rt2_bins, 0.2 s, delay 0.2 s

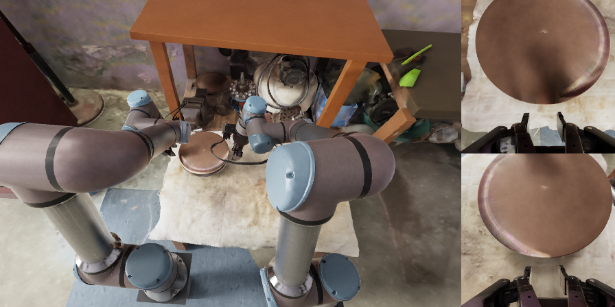R 495 40 60, 0 21 -98, 100 0 0, 44. L 497 314 61, 0 -21 -98, -100 1 0, 43. Camera -119 42 951, 57 1 -82, 5 -100 2

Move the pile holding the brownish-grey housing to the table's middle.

0 128 127 121 146 128 128 127 128 128 122 111 128 128 127
